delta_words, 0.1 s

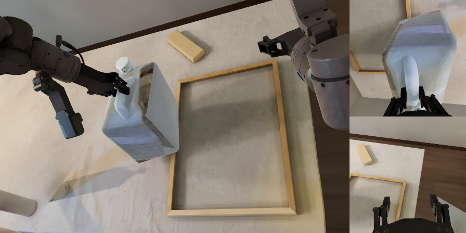R 27 413 388, -11 53 84, 99 0 13, 72. L -354 454 402, 16 97 20, -98 15 10, 22. Camera 717, -37 78 51, 90 43 0

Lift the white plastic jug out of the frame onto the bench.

R right 0 tipaway 0 open 1 L left 32 up 8 away 10 tipaway 1 tipright 1 close 22
